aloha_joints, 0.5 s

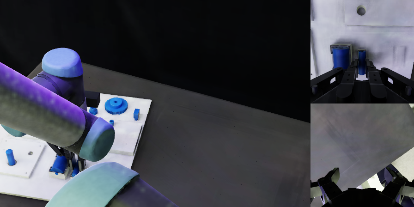R joints -204 -117 116 -89 -90 18, 328 -248 311, -1 1 -100, -67 -75 0, 85. L joints -194 -89 142 -143 -90 -23, 366 297 41, 0 0 -100, 16 -99 0, 13. Camera -317 -148 911, 71 26 -66, 34 -94 0
[-3.383, -1.551, 2.475, -2.491, -1.569, -0.407, 0.16, -3.555, -2.035, 2.023, -1.545, -1.568, 0.312, 1.00]

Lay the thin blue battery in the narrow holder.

[-3.382, -1.557, 2.469, -2.478, -1.569, -0.406, 0.33, -3.555, -2.035, 2.023, -1.545, -1.568, 0.312, 1.00]
